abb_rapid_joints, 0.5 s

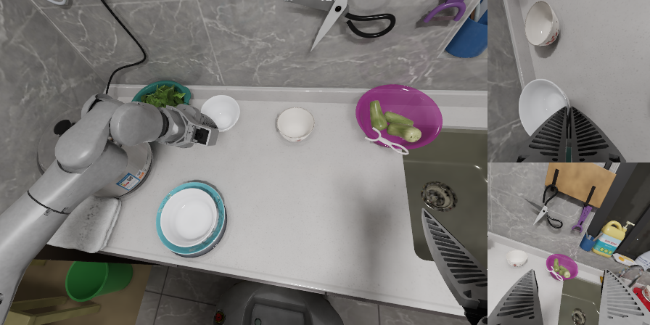R joints -70 13 -26 -168 -103 -61 69, 455 -242 369, 92 -8 -37, 6 -93 35, 118. L joints 5 45 49 -84 31 12 -61, 704 237 122, 50 -13 -86, -83 22 -52, 4. Camera 357 1 694, 39 20 -90, 16 -98 -15
T_ROB_R: MoveAbsJ [-69.9,12.6,-25.7,-167.5,-102.9,-61.4,69.5], vmax, fine, tool0;
T_ROB_R: g_MoveTo 118.3;
T_ROB_L: MoveAbsJ [4.9,44.9,48.8,-84.4,31.0,12.3,-61.3], vmax, fine, tool0;
T_ROB_L: g_MoveTo 4.5;

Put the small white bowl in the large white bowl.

T_ROB_L: MoveAbsJ [14.9,61.1,42.4,-107.5,23.1,17.5,-62.4], vmax, fine, tool0;
T_ROB_L: g_MoveTo 0.0;
